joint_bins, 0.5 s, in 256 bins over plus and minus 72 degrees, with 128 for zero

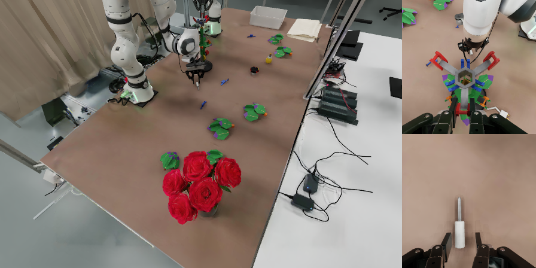R joints 28 8 19 -156 -36 160 133, 257 -242 29, 11 -11 -99, -78 -63 -2, 38. L joints -81 -25 6 -145 11 149 -14, 165 21 355, 19 -47 -86, -92 -39 1, 19. Camera 859 -1159 866, -32 51 -80, 86 50 -3

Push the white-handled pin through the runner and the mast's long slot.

128 128 128 128 128 128 128 110 128 128 128 128 128 128 128 1
